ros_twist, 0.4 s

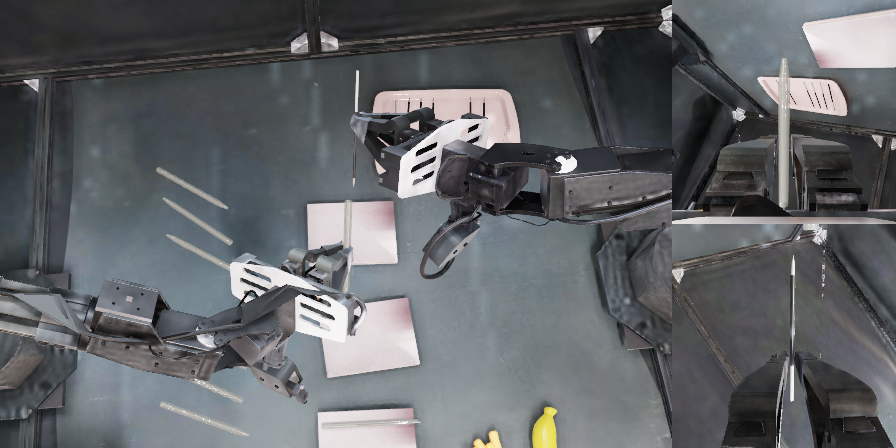R 137 -37 310, 55 71 -44, -46 70 54, 3. L 27 -5 208, 52 -61 -60, 49 79 -38, 7. Camera -184 14 937, 32 -2 -95, -10 -100 -1

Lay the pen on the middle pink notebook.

right_twist: {linear: {x: -0.001, y: 0.000, z: 0.001}, angular: {x: 0.00, y: 0.00, z: 0.00}}
right_gripper: {position: 0.000}
left_twist: {linear: {x: -0.001, y: 0.001, z: -0.002}, angular: {x: 0.00, y: 0.00, z: 0.00}}
left_gripper: {position: 0.000}
